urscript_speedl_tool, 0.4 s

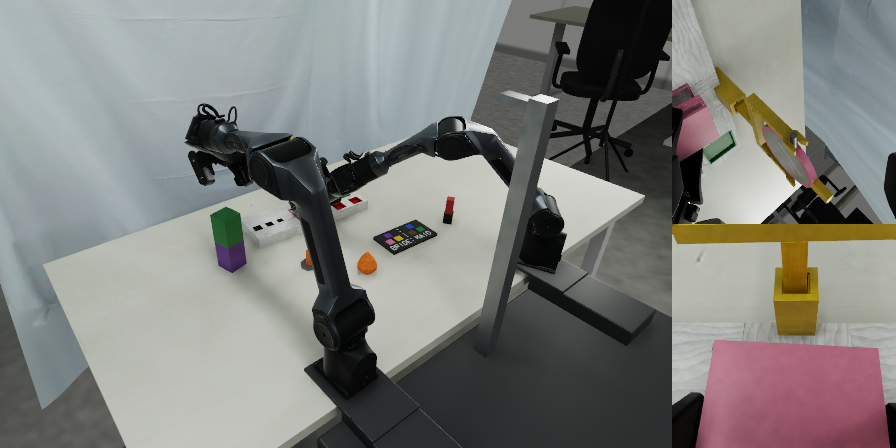R -76 663 1128, -46 65 61, 83 7 55, 80. L -218 499 1053, 19 61 77, -41 -66 63, 95. Camera 722, 0 54 84, 100 0 0

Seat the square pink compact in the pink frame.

speedl(in_tool([-0.010, 0.018, -0.010, 0.00, 0.00, 0.00]), a=5) # right
rq_move(81) # right
speedl(in_tool([0.000, 0.000, 0.000, 0.00, 0.00, 0.00]), a=5) # left
rq_move(10) # left
